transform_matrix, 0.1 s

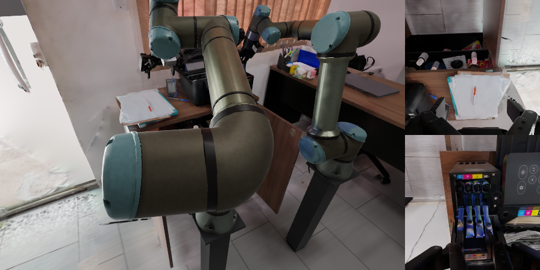R 686 -210 515, 39 2 -92, -6 100 0, 35. L 377 363 637, 49 0 -87, 0 100 0, 88. Camera -416 548 944, 73 -33 -59, -41 -91 0
right matrix: -0.919 -0.058 0.389 0.686 -0.053 0.998 0.024 -0.210 -0.390 0.001 -0.921 0.515; gripper: 0.035
left matrix: -0.872 -0.005 0.490 0.377 -0.003 1.000 0.004 0.363 -0.490 0.002 -0.872 0.637; gripper: 0.088

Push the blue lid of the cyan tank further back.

right matrix: -0.921 -0.056 0.387 0.684 -0.054 0.998 0.016 -0.210 -0.387 -0.007 -0.922 0.517; gripper: 0.043
